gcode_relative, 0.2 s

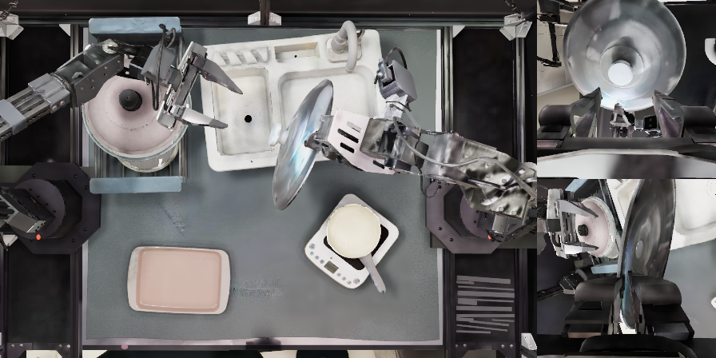R 113 -75 331, 19 59 -79, -25 -74 -62, 2. L 182 58 261, -39 -92 -6, 92 -39 -8, 55. Camera 48 -4 959, 2 -1 -100, 0 -100 1

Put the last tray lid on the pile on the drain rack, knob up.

T1 G91 G1 X0.3 Y3.6 Z-0.7 A2.5 B-0.7 C-4.5 S0.0
T2 G91 G1 X-8.7 Y-9.6 Z0.1 A0.0 B0.0 C0.0 S55.2
